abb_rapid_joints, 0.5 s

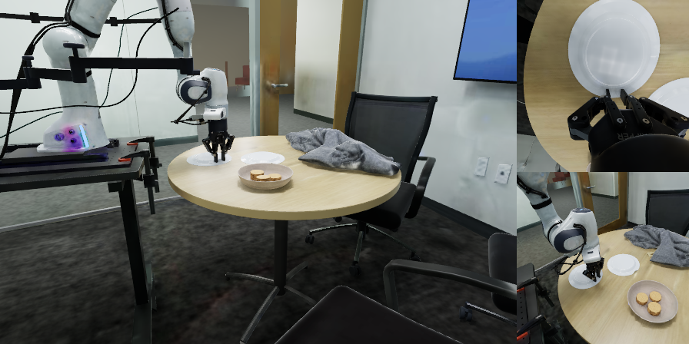R joints 2 34 -1 -138 -4 173 70, 471 10 21, 1 -1 -100, 92 40 0, 30. Camera 326 -1248 415, 22 91 -34, 97 -24 0
MoveAbsJ [1.8,34.4,-1.0,-137.7,-4.3,173.1,70.1], vmax, fine, tool0;
g_MoveTo 30.3;

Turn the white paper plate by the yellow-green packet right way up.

MoveAbsJ [10.2,34.1,-0.6,-138.5,-5.8,173.3,71.1], vmax, fine, tool0;
g_MoveTo 29.8;
